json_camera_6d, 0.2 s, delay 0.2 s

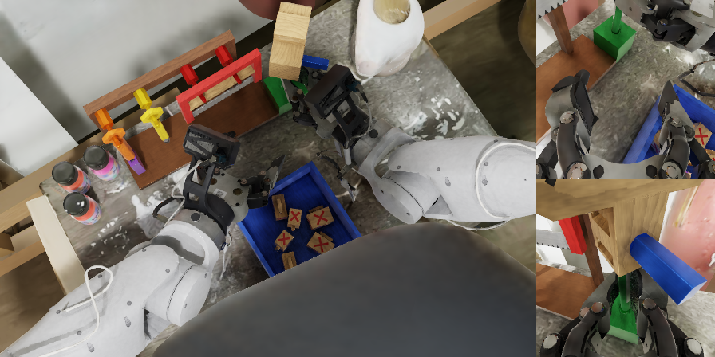R 28 -157 978, -73 -66 20, 68 -71 16, 11. L -17 -38 970, 46 -69 56, 89 35 -29, 68. Camera 1022, 0 -21 -98
{"right": {"position": [0.028, -0.157, 0.978], "rotation": [-0.038, -0.248, -0.968, 0.685, -0.712, 0.156], "gripper": 0.011}, "left": {"position": [-0.017, -0.038, 0.970], "rotation": [-0.005, -0.626, -0.780, 0.889, 0.354, -0.290], "gripper": 0.068}}

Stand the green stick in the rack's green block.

{"right": {"position": [0.030, -0.153, 0.984], "rotation": [-0.055, -0.265, -0.963, 0.684, -0.712, 0.157], "gripper": 0.000}, "left": {"position": [-0.017, -0.038, 0.970], "rotation": [-0.004, -0.627, -0.779, 0.889, 0.354, -0.290], "gripper": 0.068}}
